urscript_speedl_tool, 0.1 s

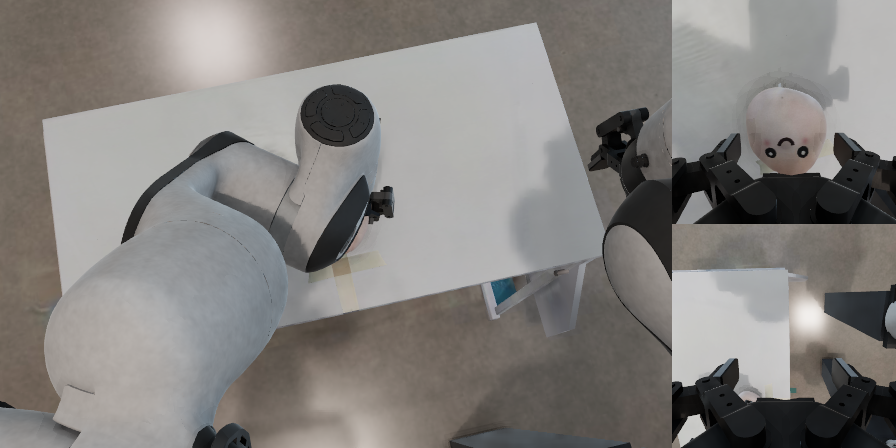R 281 682 198, -2 100 1, 20 2 -98, 85. L 1 925 260, 0 100 -1, 100 0 -8, 85. Camera 1002, 0 97 26, 100 0 0

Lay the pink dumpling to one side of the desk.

speedl(in_tool([0.000, 0.000, 0.000, 0.00, 0.00, 0.00]), a=5) # right
rq_move(0) # right
speedl(in_tool([0.004, 0.000, 0.037, 0.00, 0.00, 0.00]), a=5) # left
rq_move(0) # left
